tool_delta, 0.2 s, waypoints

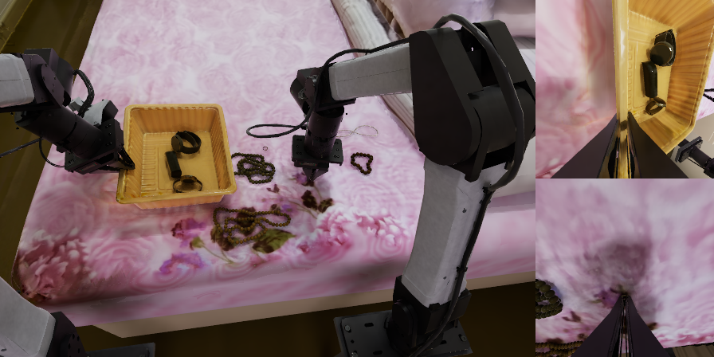R 132 546 431, 1 100 -1, 100 -1 -7, 6. L -242 482 386, 36 90 24, 89 -40 20, 11. Camera 561, 5 79 61, 100 -7 0

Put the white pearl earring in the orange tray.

R503483430508520496496 L500500500500500500496
